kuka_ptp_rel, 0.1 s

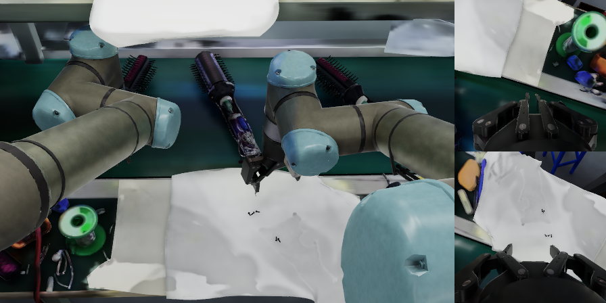R joints 97 -68 103 -126 -90 -13, 556 -104 62, 0 0 -100, -35 94 0, 87. L joints 71 -62 95 -124 -90 -36, 636 223 56, 0 0 -100, -30 95 0, 18. Camera -11 23 880, 62 -3 -78, -3 -100 1

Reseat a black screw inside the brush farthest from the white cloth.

L: PTP_REL {A1 0.90, A2 0.55, A3 -0.71, A4 0.16, A5 0.11, A6 -5.38}
L: GRIP(18.1)
